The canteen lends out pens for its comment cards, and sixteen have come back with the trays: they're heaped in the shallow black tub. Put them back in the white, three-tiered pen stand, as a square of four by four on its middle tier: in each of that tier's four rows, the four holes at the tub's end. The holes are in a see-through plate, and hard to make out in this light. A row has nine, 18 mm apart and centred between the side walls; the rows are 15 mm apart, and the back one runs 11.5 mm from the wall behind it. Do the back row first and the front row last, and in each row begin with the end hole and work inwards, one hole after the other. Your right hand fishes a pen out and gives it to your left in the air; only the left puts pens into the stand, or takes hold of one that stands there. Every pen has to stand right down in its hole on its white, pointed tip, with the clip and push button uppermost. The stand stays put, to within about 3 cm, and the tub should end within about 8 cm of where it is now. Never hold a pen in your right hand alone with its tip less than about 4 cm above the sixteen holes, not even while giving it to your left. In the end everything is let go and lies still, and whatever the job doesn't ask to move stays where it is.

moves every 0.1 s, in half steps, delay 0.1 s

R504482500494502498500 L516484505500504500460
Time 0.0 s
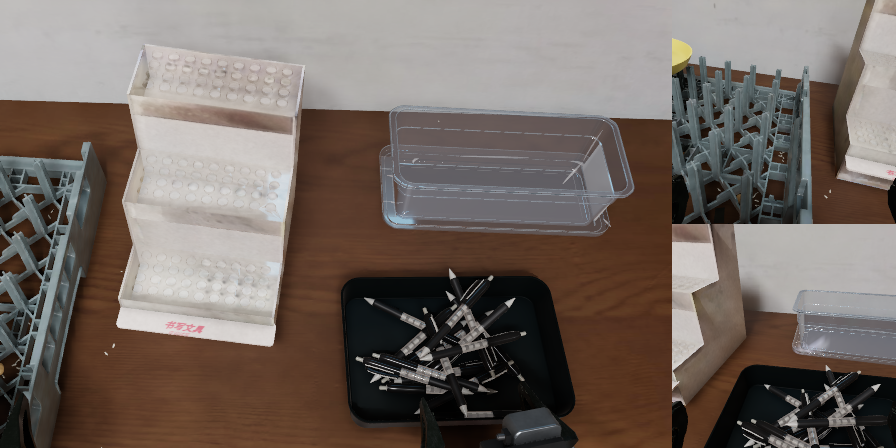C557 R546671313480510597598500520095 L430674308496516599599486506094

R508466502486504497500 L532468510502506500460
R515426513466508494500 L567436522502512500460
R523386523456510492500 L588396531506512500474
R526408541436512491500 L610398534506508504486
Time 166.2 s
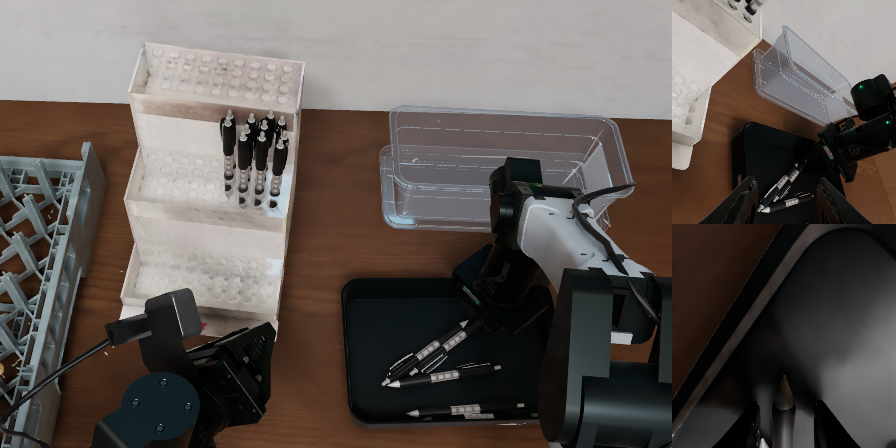C557 R563717355499600500563501423009 L499669322547524585553415495028

R503514484492500500491 L529554474464436390500
R503514484492500500491 L511550485470448416500
R503506490496500498491 L488518499485460447500
R502496494500500498491 L486496503496474468500
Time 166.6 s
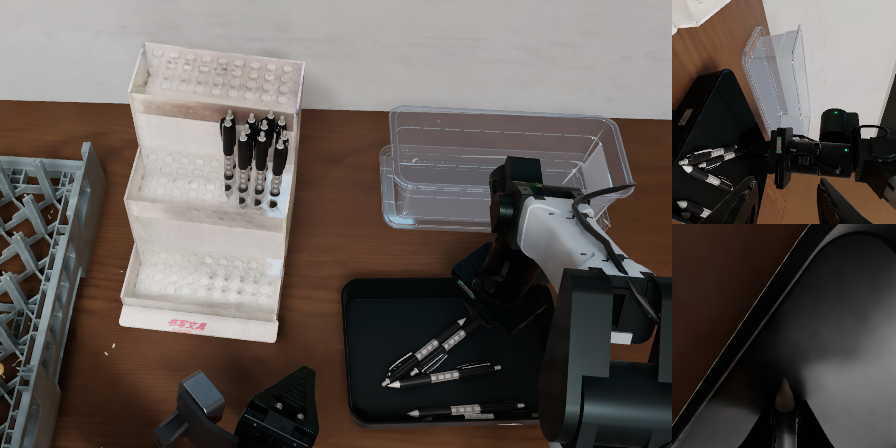C557 R563717355499600500563501423009 L506679317536521591512402518028

R502470496502500498491 L488480505501484480500
R502444498506500498491 L494482504503490488500
R494410496510504499491 L498484502502494494500
R484378495514508499491 L500486500502496496500
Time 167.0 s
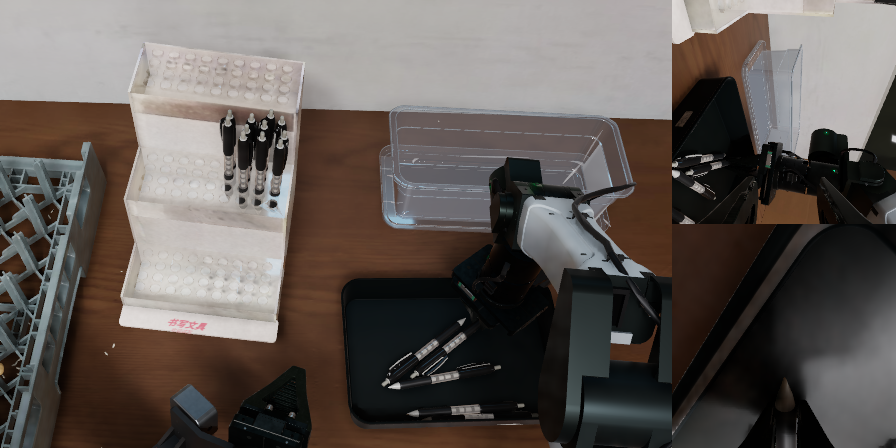C557 R563717351499600495563497422009 L504679318530519593501402520028

R459354484520520499491 L502486500
R433342476524530499491 L502490500
R406352455520538499491 L500492500
R395372436514546501491 L500494500
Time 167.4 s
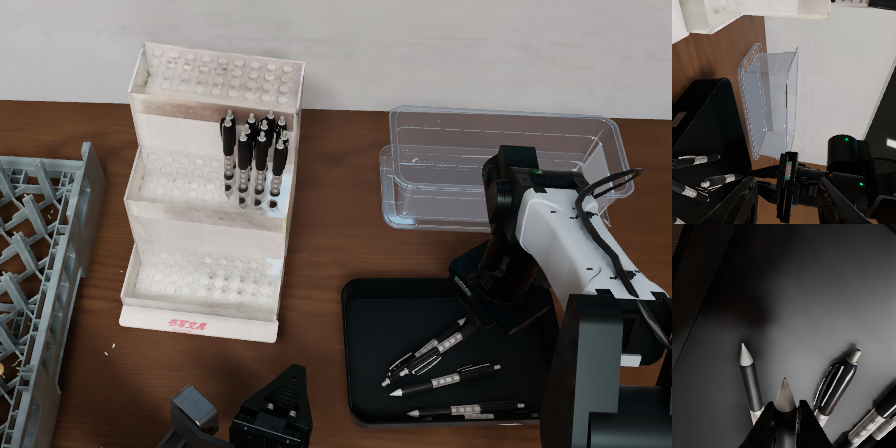C557 R555701345500600496554497416009 L505678318529518594500402519028

R389390436510552503491 L500494500
R385396444512556503491 L500494500
R382402460512556503491 L500494500
R379404471514556503491 L500494500
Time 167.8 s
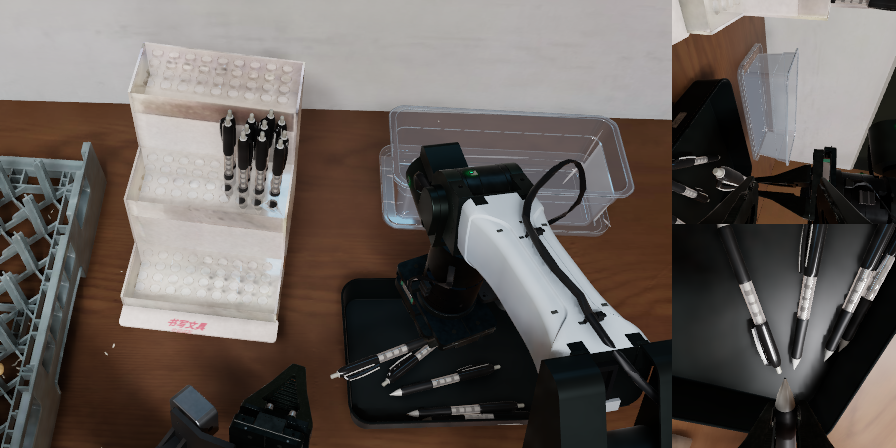C557 R537691333502600491535490407009 L505677318529518594500402519028

R402410491518548505491
R424422498518540505491
R458440502514528507491
R476452505514518507491
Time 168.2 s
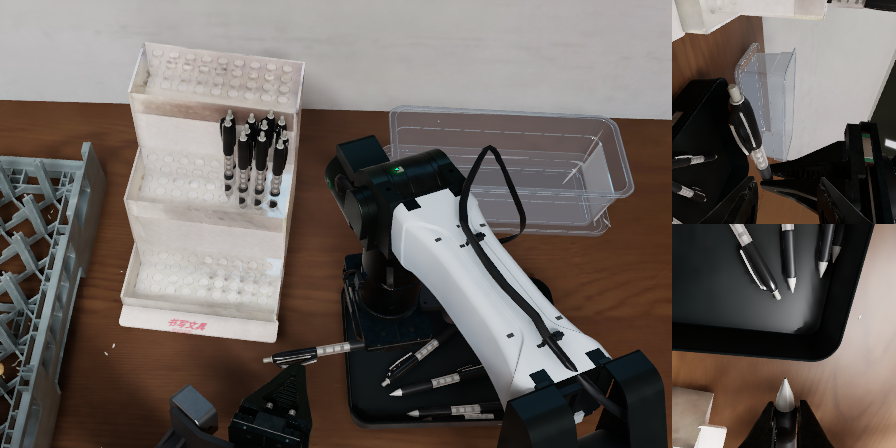C557 R524684331503600494516493402009 L505677318529518594499402519028

R486462505512508507491
R488464503510504507491
R488464503510500507491
R488464503510500507491
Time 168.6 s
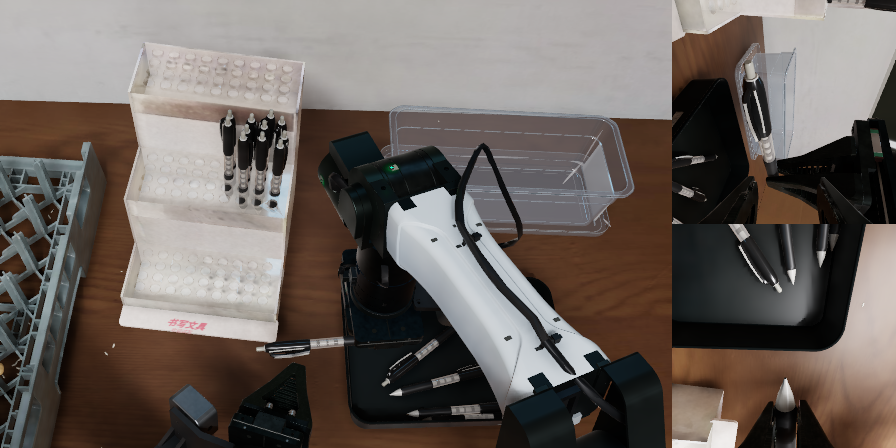C557 R524683331503600494512494401009 L505677318529518594499402519028

R488466501510498507491
R492472500508498504491
R494474500508500504491
R496478500506500504491
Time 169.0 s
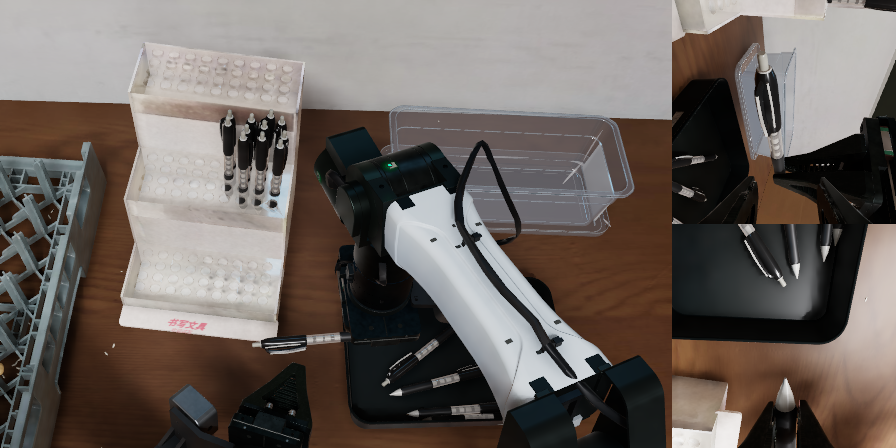C557 R523681332502600496512496401009 L505677318529518594499402519028

R498486500
R498496498
hold
hold
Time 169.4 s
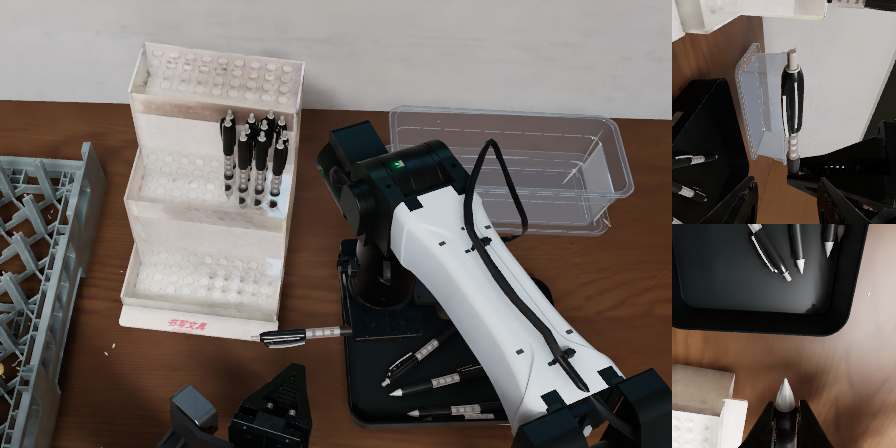C557 R522679332500600498512498401009 L505677318530518594499402519028

hold
L512502529500500496500
L525504559500498492500
L525510551
L513522525
L506520504
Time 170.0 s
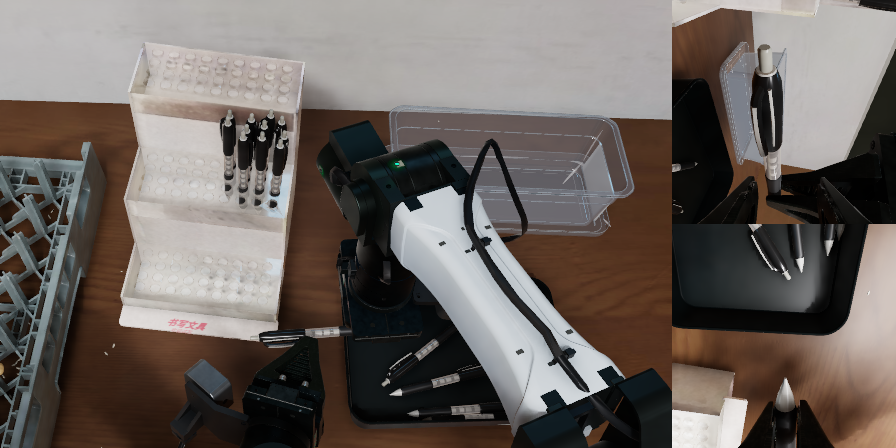C557 R522679332500600498512498401009 L508676325530516594495402518028

L502516504
L500516504
L500516504
L500514504
